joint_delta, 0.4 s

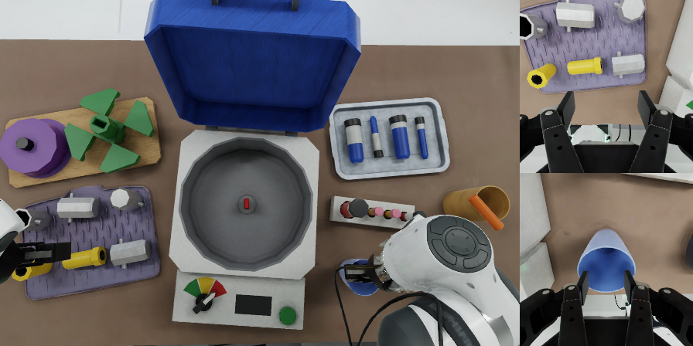R joints 48 -18 -24 -139 -1 110 28, 338 -231 131, -24 0 -97, 0 -100 0, 46. L joints 9 -30 -16 -130 -8 101 -4, 400 358 272, 0 0 -100, 7 -100 0, 68. Camera 444 9 851, 16 -2 -99, 0 -100 2

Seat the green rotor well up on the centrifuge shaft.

R496465506540483443510499 L528565476578510489406501
